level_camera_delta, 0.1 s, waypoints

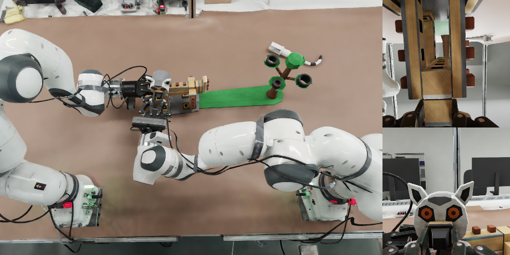R -142 833 445, 10 1 99, 99 0 -10, 30. L -134 876 514, 100 2 8, -8 -1 100, 32. Camera 1032, -1 94 35, 100 1 0

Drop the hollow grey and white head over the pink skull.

R500500499500498500528 L500500502500500500469
